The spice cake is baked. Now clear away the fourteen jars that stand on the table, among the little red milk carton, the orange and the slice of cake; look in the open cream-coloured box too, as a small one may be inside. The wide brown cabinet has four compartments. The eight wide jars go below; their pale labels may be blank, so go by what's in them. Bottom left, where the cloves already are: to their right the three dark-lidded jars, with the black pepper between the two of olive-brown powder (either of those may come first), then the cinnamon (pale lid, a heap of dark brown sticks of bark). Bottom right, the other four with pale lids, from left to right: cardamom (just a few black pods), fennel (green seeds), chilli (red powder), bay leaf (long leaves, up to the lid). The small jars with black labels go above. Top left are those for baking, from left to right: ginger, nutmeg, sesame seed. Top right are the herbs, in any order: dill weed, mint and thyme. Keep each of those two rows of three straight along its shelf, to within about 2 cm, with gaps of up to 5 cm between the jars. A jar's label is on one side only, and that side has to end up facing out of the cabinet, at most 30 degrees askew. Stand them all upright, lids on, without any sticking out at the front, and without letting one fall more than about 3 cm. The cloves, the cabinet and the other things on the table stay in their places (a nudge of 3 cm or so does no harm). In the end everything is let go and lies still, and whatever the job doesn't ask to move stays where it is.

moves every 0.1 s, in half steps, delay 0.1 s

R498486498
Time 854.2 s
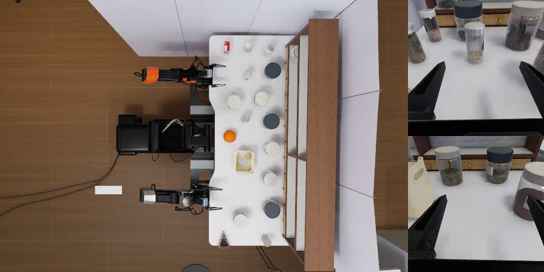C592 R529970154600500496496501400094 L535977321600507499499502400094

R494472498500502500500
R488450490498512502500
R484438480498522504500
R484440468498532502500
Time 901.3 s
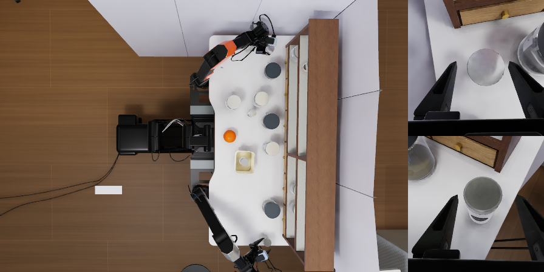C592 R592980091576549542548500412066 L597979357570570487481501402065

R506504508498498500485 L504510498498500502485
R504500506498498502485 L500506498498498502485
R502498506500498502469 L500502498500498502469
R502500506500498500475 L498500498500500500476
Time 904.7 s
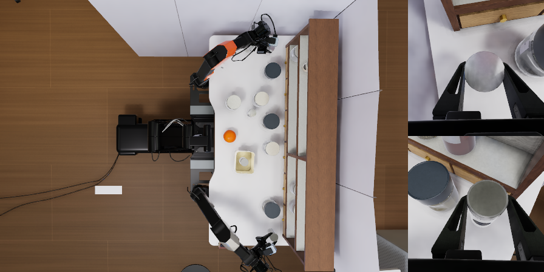C592 R597959108576551542548501412043 L597976357570571487481501402042

R516454548496498494490
R518452550
R512466538
R512468542
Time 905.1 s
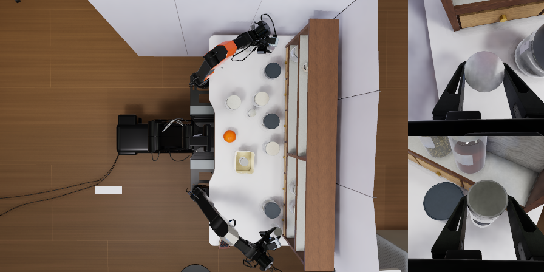C592 R601951118576550542549500413043 L597976357570571487481501402042

R518466548
R522460564498500498490
R522460568
R518458570498500496490
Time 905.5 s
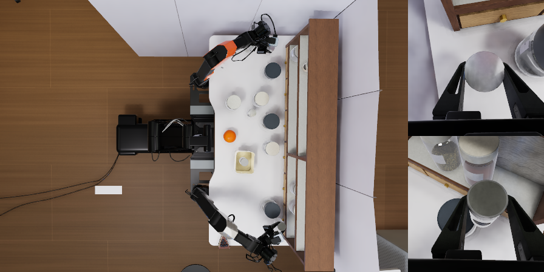C592 R604946126576550540546501411043 L597976357570571487481501402042

R518462570498502496490
R516462570498504498490
R514462572498504498490
R512464572498504498490
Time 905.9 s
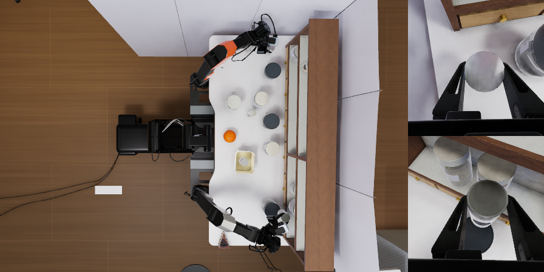C592 R608940140578551537542502409043 L597976357570571487481501402042

R510464574496506498490
R504468576496508496490
R500468580498508496490
R492474580498508496490 L498500498
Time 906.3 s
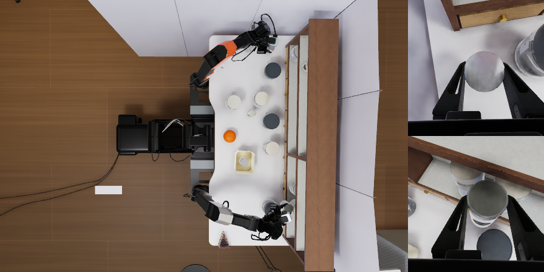C592 R610935152580552531535501406043 L597976357570571487481501402042

R490482580498510496490 L494498494500498500490
R486488580500512496490 L486498486500496502490
R482488582500512496490 L482498480500494500490
R478492580498512496490 L476496472500494500490
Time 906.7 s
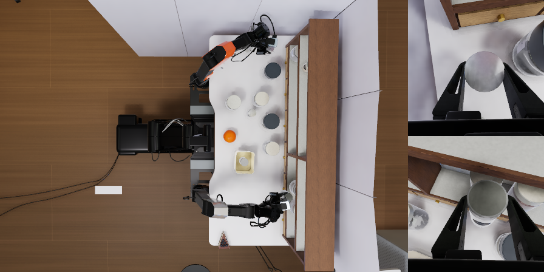C592 R608933167583552520523501403043 L595975355570571489484501401042

R474496580498512496490 L470494468500492500490
R472500580500512496490 L468494466500492500490
R472502578500512498490 L468494466500492500490
R470506576500512498490 L468496464500492500490
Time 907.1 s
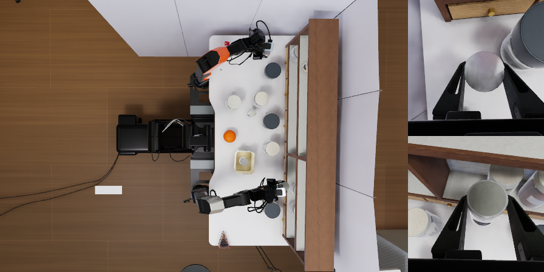C592 R604934179585551510512500401043 L590974349570571493490500401042

R470510578498510498490 L470496462500494498490
R468510576498510498490 L472498460500494498490
R468516576500510500490 L472500460500492500490
R470522576500510502490 L476500458500492500490
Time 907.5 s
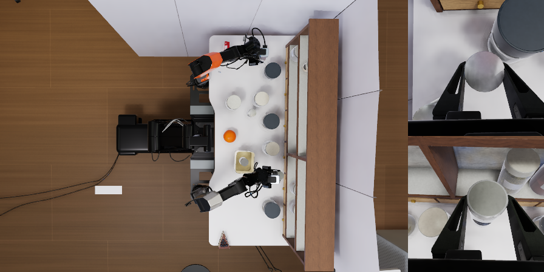C592 R597935193587550499499501400043 L583973341571571498497500400042

R472524576498508502490 L478498458500494500490
R472524574498508500490 L482500456500494500490
R470526572498508500490 L482502454500494500490
R468530574498506500490 L484504452502496500490
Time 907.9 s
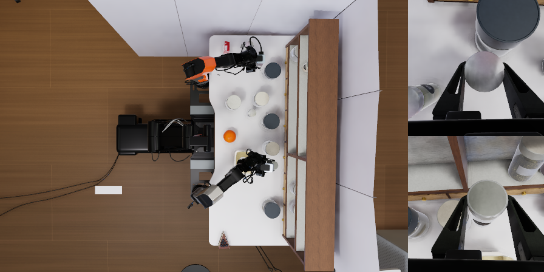C592 R591938204587549492491501400043 L579973334570571502503500400042

R468532574498506500490 L486504452502494498490
R468536570498506500490 L488504452500494498490
R470538570498506500490 L488506452500496500490
R468544564496506502490 L490508458500496500490
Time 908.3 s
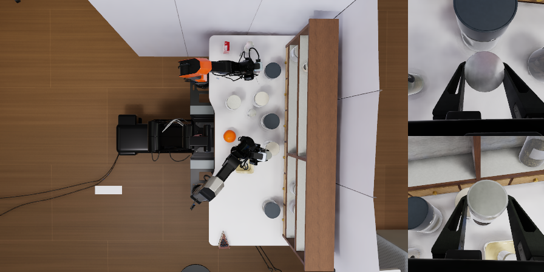C592 R583943218587548487483504402043 L576973324571571507510500400042

R466552558494506504490 L490510460500498500490
R476564550494508504490 L492510464500498500490
R486574542494510504490 L494508468500496500490
R498582532492512504490 L494508472
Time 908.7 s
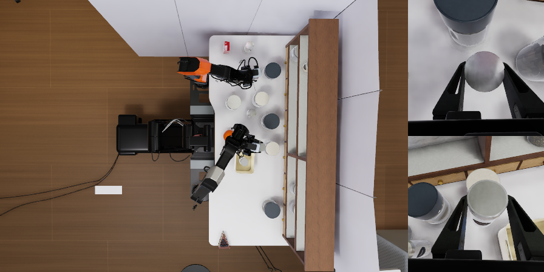C592 R578951226585549482477504403043 L575974318571570509513500401042

R504584524492512504490 L494510474502498502490
R510580518494510504490 L494514478
R512574512494508502490 L496514480500498502490
R512564506494508502490 L496516484
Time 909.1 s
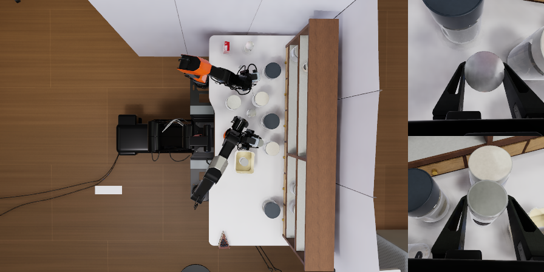C592 R579964230583550475470502405043 L574975314571570510515500401042

R510556502494508502490 L496516486
R508536500496504500490 L498512492
R508530496 L500512496
R508526494498504500490 L502514500
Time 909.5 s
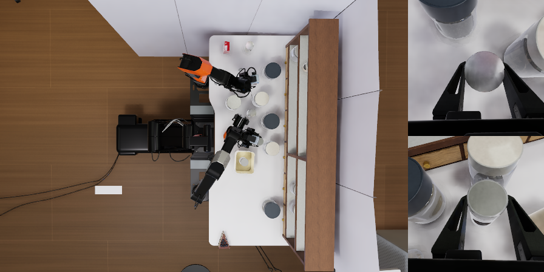C592 R580974231582551472466501406043 L573977311571570510515499401042

R506518492 L502514500
R506516496 L500512500
R506518496 L500512500
R506518496 L500512502
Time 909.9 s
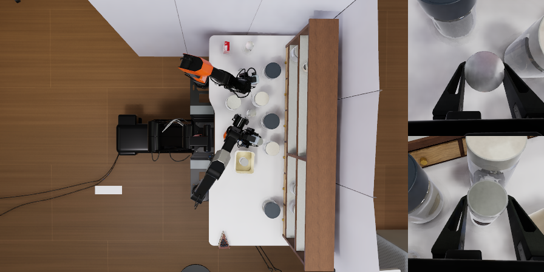C592 R580976231581551471466501406043 L573978311571570510515499401042

R504518496 L502512502
R504518496 L502512502
R504514496 L502510500
R506510498 L500508500
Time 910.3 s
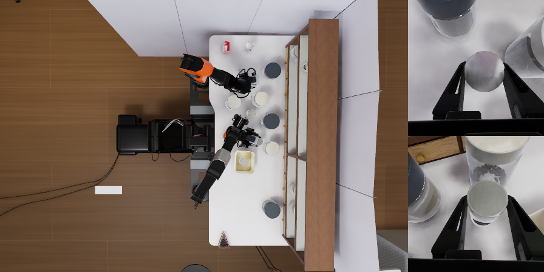C592 R580979231581551471466501406043 L573980311571570510515499401042

R506510498 L500508500
R504508496 L500508502
R504506496 L500506502
R504504498 L502504502
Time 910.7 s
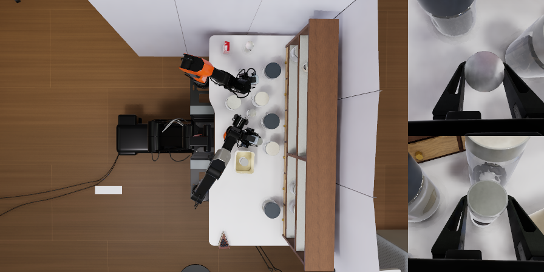C592 R580980231581551471466501406043 L573980311571570510515499401042

R504504498 L502504502
R504504498 L500504500
R504504498 L500504500
R504504498
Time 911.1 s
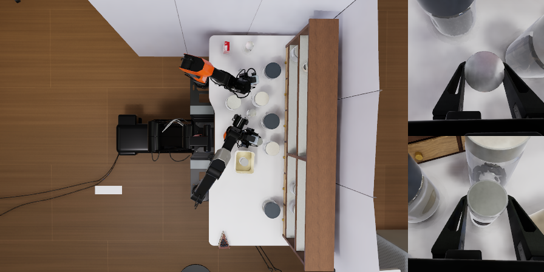C592 R580980231581550471466501406043 L573980311570570511515500401042

R502504498
hold
hold
hold
R500500500500500500524 L500500500500498500524
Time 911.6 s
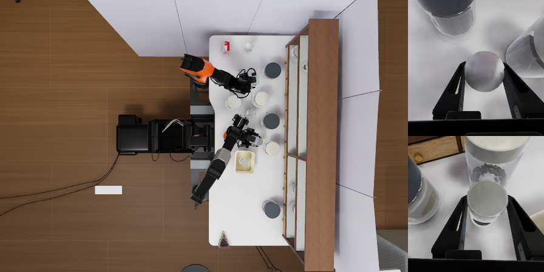C592 R581980230581550470465501406043 L573981311570570511515500401042

R500500500500500500524 L500500500500498500524
R494488502500500500516 L494488498500500502516
R488476504 L490478498
R478460516500494498500 L488462502
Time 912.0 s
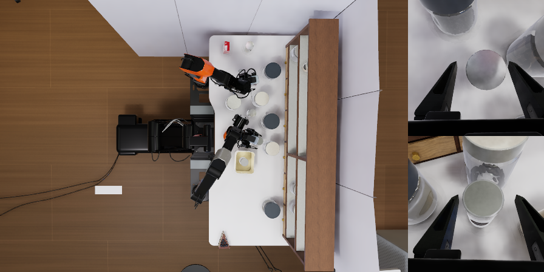C592 R580980230581550469465499406065 L573980311569571512516500401065

R472450524500490500500 L486450504
R466454536502478500500 L488450524498496502500
R468460544504466500500 L490458542496494506500
R470472540506462500500 L490470560498492508500
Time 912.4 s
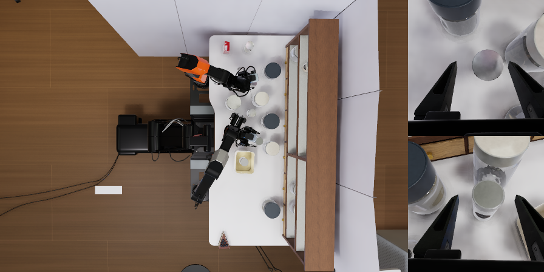C592 R577974234583550476474497403065 L570972314568573511517500401065

R472478534508464498500 L488480568498492508500
R476484530508464498500 L486488572498490510500
R476488530506462498500 L486490576498488510500
R478492528506462494500 L488494574498488510500
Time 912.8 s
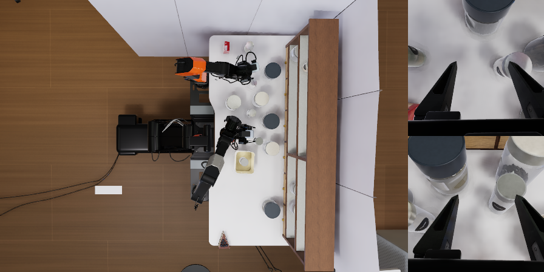C592 R573972242586551499500498400065 L568969326563577513520500402065

R478494528506462494500 L488496574498488510500
R478496528506462494500 L488500572498490512500
R480496528506462492500 L488500572496490510500
R480498526508462490500 L490500566496490510500
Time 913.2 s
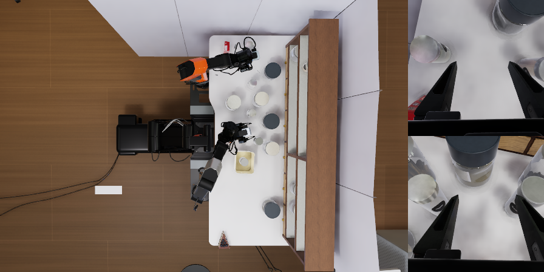C592 R570974249584547527531499405065 L566968342556581515525500403065

R480500524508464490500 L490500558498490508500
R482502524508464490500 L492500548498492506500
R486502522508466490500 L490502540496492506500
R492500510506480494500 L494502524498496506500
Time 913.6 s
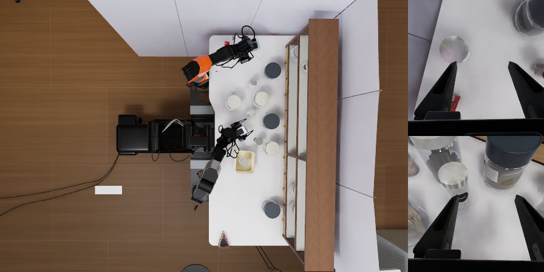C592 R566975255578540548553500415065 L565968351552584517530501404065

R492502510506482494500 L494500520498496504500
R490502516506476492500 L494500522
R494502510504484494500 L494502518
R496508506504488496500 L496502514498498504500
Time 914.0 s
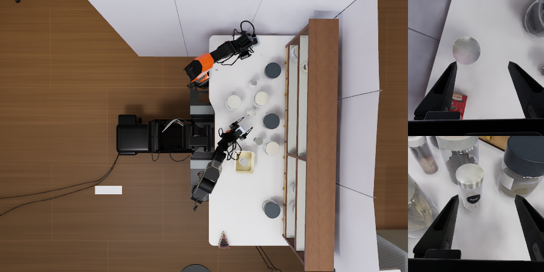C592 R564974258571534561565500424065 L564968355551584517531501405065

R492504512504484494500 L496500512
R494506508502488496500 L496500512498498504500
R494506508504488496500 L494500512
R494504510506486494500 L496502514
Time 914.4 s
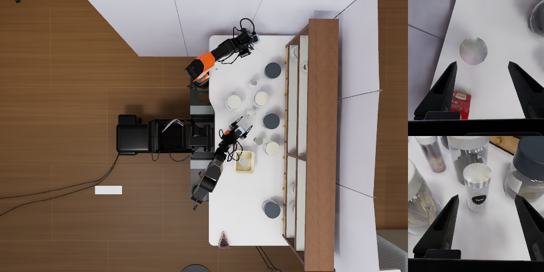C592 R563975260566530568572500430065 L564968358549585517532501405065

R496506506504490496500 L496502512498498502500
R498506504500494498500 L496502508
R498502502 L498500504
hold
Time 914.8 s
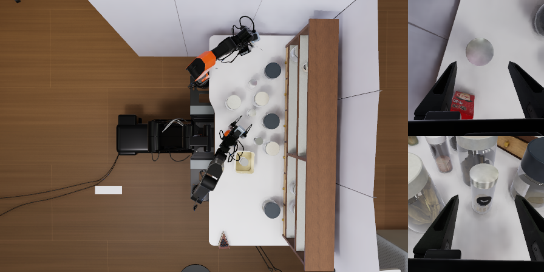C592 R563976261563527573576500435065 L564968360548586517533501406065

hold
hold
L496502498
hold
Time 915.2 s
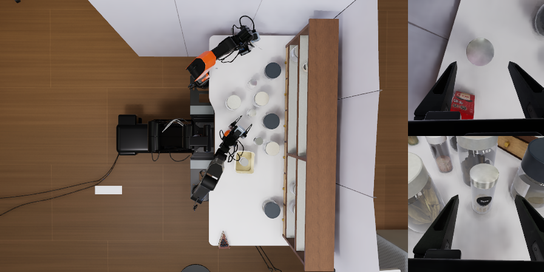C592 R563976261563527573576500435065 L564968360548586517533500406065

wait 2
R500494502502500498500 L506514502
R500490504504500498500 L512530506
R502488504504500498500 L516546506
R502488504504500496500 L518552506
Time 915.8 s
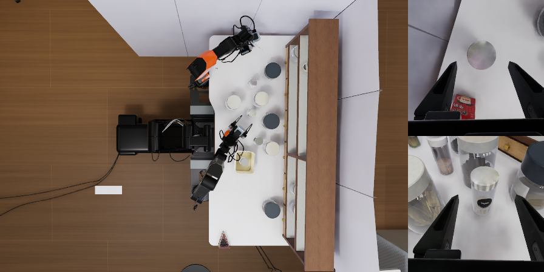C592 R563975262563526573576500435065 L565971361549586517533501406065

R508492512504500496500 L516548506
R514498518504500498500 L514542504
R528514532504500498500 L510528502
R536522542 L506516500
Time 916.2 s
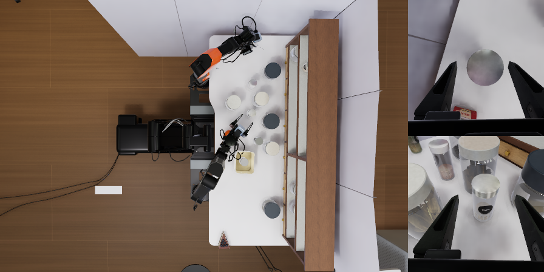C592 R564973264563522574576500435065 L568979363548586517533500406065

R538534540 L504508500500498502485
R532536536 L502504498500498502485
R524530524 L502502498500500500469
R514522514 L502500500500500500476
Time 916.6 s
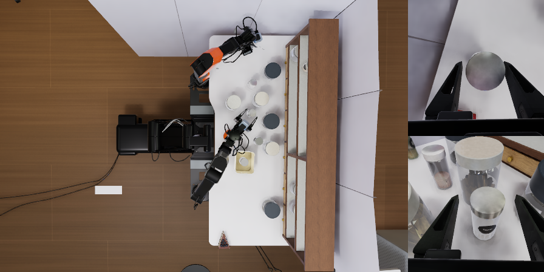C592 R570977271563520575576500435065 L568981363547586517533500406047

R508514506500500500486 L500494500500500500486
R504508504500500500486 L500488500500500500486
R502504500500500500469 L502476500502500500486
R502502500500500500475 L504464502
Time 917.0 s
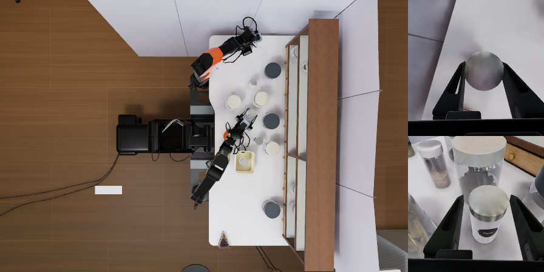C592 R572979272563521575576500435047 L568980362546587516533500406042

R502488500500500500487 L506460494502504496490
R502474502500500500487 L504462484502506496490
R502466496500502500487 L504466480502506496490
R502458492 L504472484502506496490
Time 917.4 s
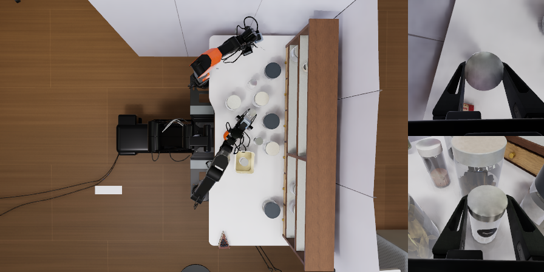C592 R572979272563523574576500435042 L568975360546588515531500405042

R504454490504504496490 L504478488502506496490
R504456490504504496490 L504482488502504496490
R502466494 L504484492
R504470492 L502486494502504496490
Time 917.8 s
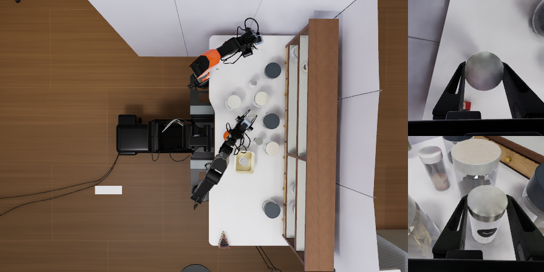C592 R572974271564523574576500435042 L568973358546588514529500404042

R506472490504504498490 L502488496
R506472488504506498490 L502488496
R504472488504506498490 L504488494
R502478492 L504488496
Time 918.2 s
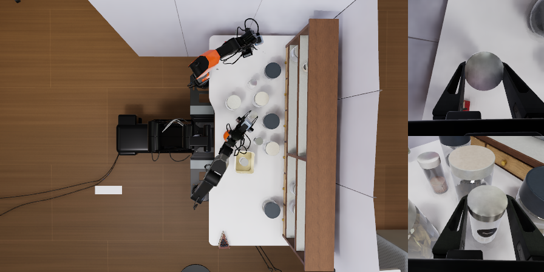C592 R572971269565522572574499433042 L568972357547587513527500404042

R502484494 L502490498
R502488496 L502490500
R502490498 L502490500
R502490498 L502492500
R502490498 L504490500
R500490498 L504492500
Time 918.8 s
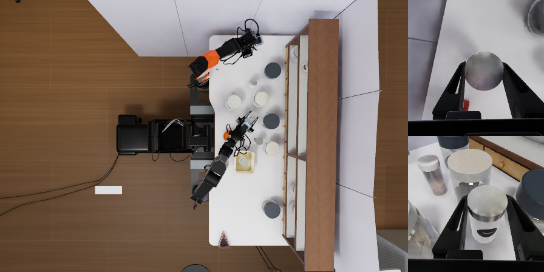C592 R572970269566522572574499433042 L568972356547587513527500404042

R500492498 L502496502
R500496500
hold
hold
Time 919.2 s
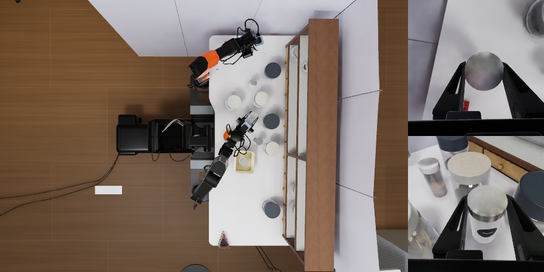C592 R573969269566521572574500432042 L568971356548587513527500404042

hold
R502492492500502500490 L500496492500504500490
R506486482500504500490 L500492484500508500490
R512468462500510500490 L500480468500514502490
R516454446500516500490 L500474456500520502490
R510458460502512498490 L502480466500516500490
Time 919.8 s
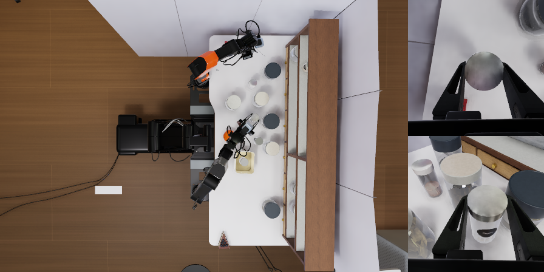C592 R574967264570522568570499429042 L568969352548587511521501402042

R508456458502510498490 L500478464500514498490
R512458450500512500490 L500474454500520500490
R512462456502512500490 L500478462500518500490
R514456456502512498490 L500478460498516500490
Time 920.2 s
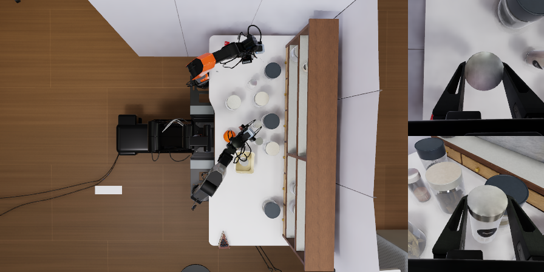C592 R577959255575522562564499423042 L568964345550587505509501400042

R516454448500512498490 L498474450498520502490
R514462460502510498490 L500478462500516500490
R516456458504510498490 L500478462500518498490
R520458452500512500490 L498476450500522500490
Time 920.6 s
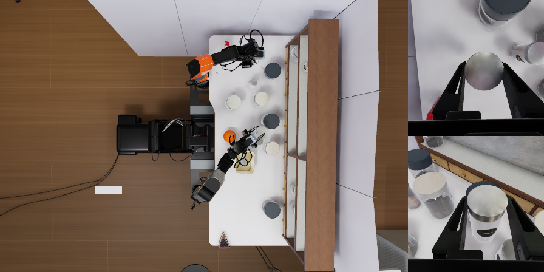C592 R580952247580522556557500418042 L568959337550587499497501400042

R516466462500510498490 L498480460500516500490
R516460460502510498490 L498480460500516500490
R518460452500512500490 L496478448500520502490
R516466464502510498490 L500484462498516500490
